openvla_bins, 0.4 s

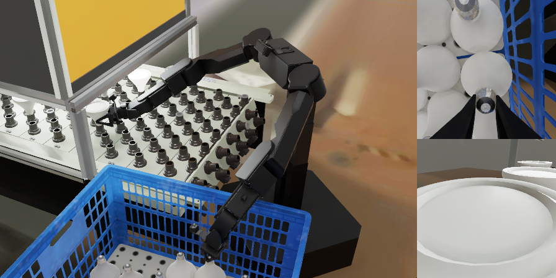R -512 -100 2044, -97 22 -14, -24 -55 80, 69. L 3 432 1611, -23 74 64, 52 -46 72, 23. Camera 1156, 0 -83 -56

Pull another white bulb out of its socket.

128 124 125 128 127 128 165 129 129 127 127 129 128 127
